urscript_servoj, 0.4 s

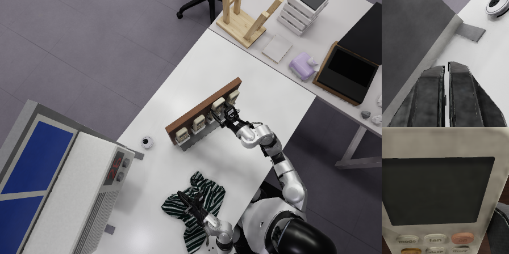R joints -57 -48 -4 -1 93 68 -75, 403 -268 308, 88 -36 -32, -38 -93 1, 46. L joints -16 12 -31 -39 49 62 -29, 354 81 176, 96 -17 -22, -27 -67 -69, 0. Camera 352 8 1089, 12 -19 -97, -85 -53 0
servoj([-0.9865, -0.8429, -0.0661, -0.0245, 1.6301, 1.1894, -1.3089]) # right
rq_move(103) # right
servoj([-0.2731, 0.2038, -0.5349, -0.6723, 0.8541, 1.0827, -0.4982]) # left
rq_move(255) # left

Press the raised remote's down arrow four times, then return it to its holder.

servoj([-0.8769, -0.8250, -0.0553, -0.0702, 1.5185, 1.1249, -1.2208]) # right
rq_move(252) # right
servoj([-0.2648, 0.2058, -0.5214, -0.6752, 0.8368, 1.0757, -0.5046]) # left
